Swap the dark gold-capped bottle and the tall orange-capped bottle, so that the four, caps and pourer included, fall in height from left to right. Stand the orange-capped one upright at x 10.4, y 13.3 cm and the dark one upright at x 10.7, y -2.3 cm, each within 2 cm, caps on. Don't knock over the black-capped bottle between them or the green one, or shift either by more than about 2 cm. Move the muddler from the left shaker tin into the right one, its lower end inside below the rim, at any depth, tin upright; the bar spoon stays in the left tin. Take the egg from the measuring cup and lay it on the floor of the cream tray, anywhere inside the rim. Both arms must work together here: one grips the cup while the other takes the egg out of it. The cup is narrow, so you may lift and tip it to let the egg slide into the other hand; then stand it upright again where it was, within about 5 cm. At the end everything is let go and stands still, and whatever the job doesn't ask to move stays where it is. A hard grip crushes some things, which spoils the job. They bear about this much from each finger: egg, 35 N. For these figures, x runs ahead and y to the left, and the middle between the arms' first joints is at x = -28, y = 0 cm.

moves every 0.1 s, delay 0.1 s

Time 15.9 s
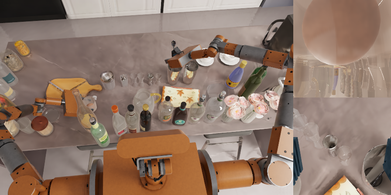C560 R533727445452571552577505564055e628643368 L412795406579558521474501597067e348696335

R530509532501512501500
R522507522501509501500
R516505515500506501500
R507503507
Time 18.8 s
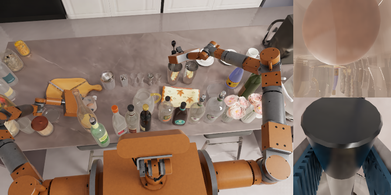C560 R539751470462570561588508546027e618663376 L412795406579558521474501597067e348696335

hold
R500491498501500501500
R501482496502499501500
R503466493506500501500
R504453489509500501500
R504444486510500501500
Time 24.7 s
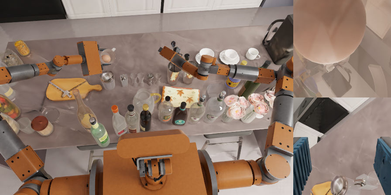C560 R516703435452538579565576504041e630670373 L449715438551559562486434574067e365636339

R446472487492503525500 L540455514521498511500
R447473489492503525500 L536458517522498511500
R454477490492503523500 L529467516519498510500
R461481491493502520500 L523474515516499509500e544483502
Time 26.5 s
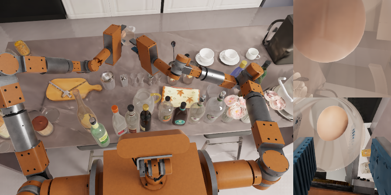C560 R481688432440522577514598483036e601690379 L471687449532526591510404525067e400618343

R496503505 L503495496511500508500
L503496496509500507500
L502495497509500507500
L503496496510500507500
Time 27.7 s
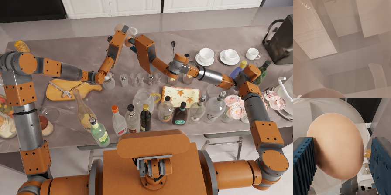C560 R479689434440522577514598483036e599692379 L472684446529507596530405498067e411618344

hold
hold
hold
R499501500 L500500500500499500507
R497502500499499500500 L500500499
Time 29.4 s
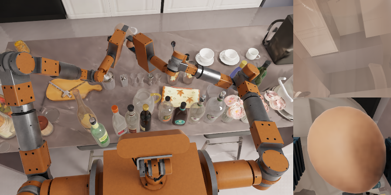C560 R477689436440522577513598482052e598692379 L472684446529511595527404503067e410617343

R498504502500500500495
R500503500500500499495
R501502500500500499495
R500501500501500500495
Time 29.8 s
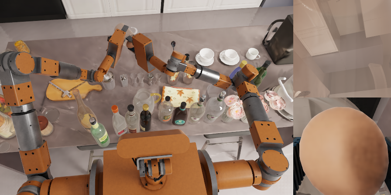C560 R476690437440522577514597482048e597692379 L472684446529511595526404503067e410617343

R500501500501500500495
R500501500500500500495
R500500500500500500495
R500500500500500500495
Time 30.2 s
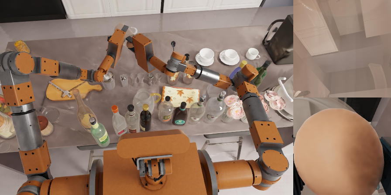C560 R477690437440522577514598483044e597693379 L472684446529511595526404503067e410617343

R500500500500500500495
R500500500500500500507
R507501492499500499500 L498504499497499500500
R515503485498499498500 L496507497495498499500
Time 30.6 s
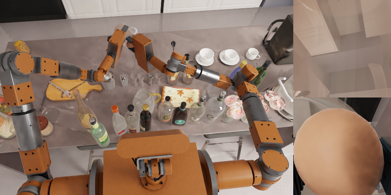C560 R477691436440523577515597483043e599692379 L472684446529512595526404504067e410617343

R525520485495496493500 L488516492488496498500
R533538486492494488500 L481527488481495497500
R535549494490493485500 L471536485476495495500
R533555500489493483500 L464545484471494494500
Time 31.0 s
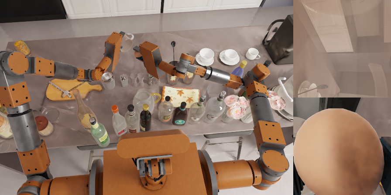C560 R487703429438538569528592475043e609690378 L466694442524532591521406527067e407613340

R533556503489494483500 L459547486471495492500e469498494
R532556503489495484500 L458546489473497491500
R533556502490498485500 L454547493475498490500
R534556500490499485500 L454548494476499489500
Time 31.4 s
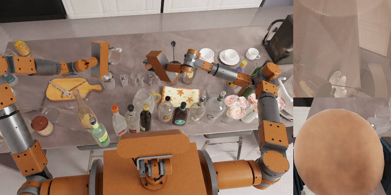C560 R500726430445562556552577465043e618687377 L450715436526565571508425565067e393615338

R536554499490500485500 L453550496478501488500
R539552498490501486500e505499499 L453549499480502487500
R540551496489501486500e504500499 L453550499480502486500
R542551497487502486500 L453550499481502486500
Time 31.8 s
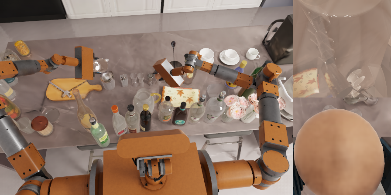C560 R516750428461581544568558454043e620688376 L431735434541578546499450586067e371633342

R542549497485501487500 L455552495481502485500
R542549496484499487500 L457554491481501485500e479573510
R538553497484499489500 L463556482483499484500e481574505
R532555497484499490500 L470558474483497483500
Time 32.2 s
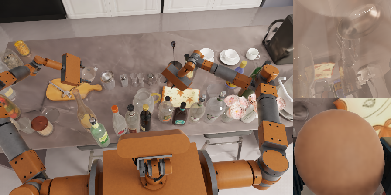C560 R534771428479594525577532445043e619691375 L413755431561576523493476597067e360659345

R523552497488499493500 L487552461487494484500
R514548498492499496500 L504546452491491485500
R507537498496499498500 L510543455493492488500
R502527498 L509545464495493491500
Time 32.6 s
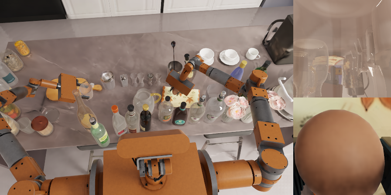C560 R543792427488599510580516442043e614700375 L410776415575563518481496598067e351680341

R500516499 L507541477497496494500
R500508499e496500501 L503537487499498497500
R500502500 L501526494e501523496
L501516496
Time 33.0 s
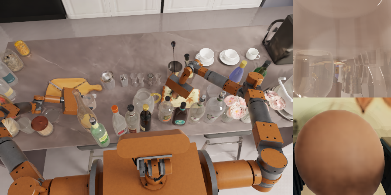C560 R543798427488599509580515442043e612703375 L412792406579558520475500597067e348692336

L500508498
L500502500
hold
hold
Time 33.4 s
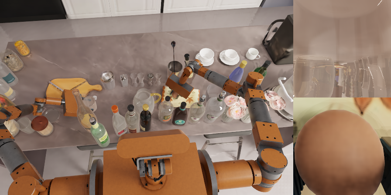C560 R544798427488599509580515442043e612703375 L412794406579558520475501597067e349695336

hold
R500500500499500499515 L501501500500500500521
R500501500499500500515 L500501500499500500521
R499500500500500500508 L500500500500500500513
hold
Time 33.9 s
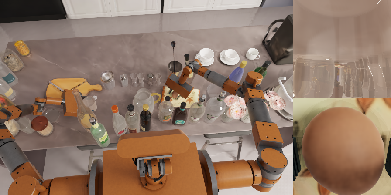C560 R543798427488599509580515442058e612702375 L413794406579558520475501597087e349695336

R500491500 L493495498
R500483500 L487490496
R500470501 L476482495
R501460501 L468477493
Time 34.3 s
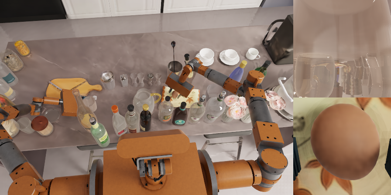C560 R543793427489599508581514443058e613700375 L409791405579558520475500597087e346693334

R500457502 L466475493
R500460502 L467476494
R500468501 L474481495
R501475501 L480485497
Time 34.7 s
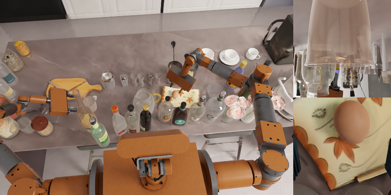C560 R543777427489599509581514443058e615691377 L396782402579558520475500597087e340687328

R501487501 L490492498
R500497501 L497498500
hold
hold
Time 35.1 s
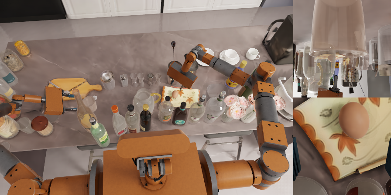C560 R544772427489599509581514443058e616688377 L392779401579558521475500597087e338684326

hold
hold
hold
hold
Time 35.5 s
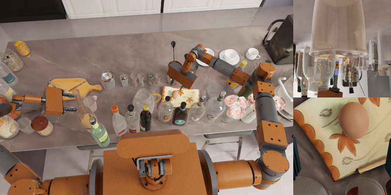C560 R544772427489599509581514443058e616688377 L392779401579558521475500597087e338684326

hold
hold
hold
hold
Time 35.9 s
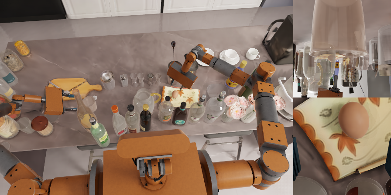C560 R544772427489599509581514443058e616688377 L392779401579558521475500597087e338684326

hold
hold
hold
hold
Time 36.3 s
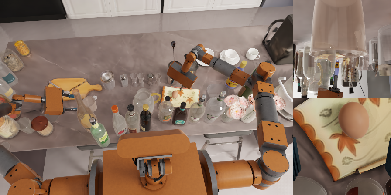C560 R544772427489599509581514443058e616688377 L392779401579558521475500597087e338684326

done
